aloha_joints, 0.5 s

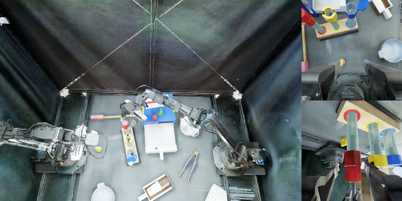R joints -30 46 -42 55 75 -83, 151 138 178, -57 57 -58, -72 -70 1, 50. L joints -4 -47 35 1 79 -4, -6 281 268, -1 -40 -92, -100 0 2, 45. Camera -223 13 1228, 44 -1 -90, 1 -100 2
[-0.061, -0.823, 0.611, 0.018, 1.370, -0.077, 0.74, -0.528, 0.797, -0.735, 0.955, 1.303, -1.450, 0.83]

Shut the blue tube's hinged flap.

[-0.480, -0.827, 0.610, 0.253, 1.391, -0.552, 0.04, -0.588, 0.687, -0.690, 0.992, 1.345, -1.444, 0.82]
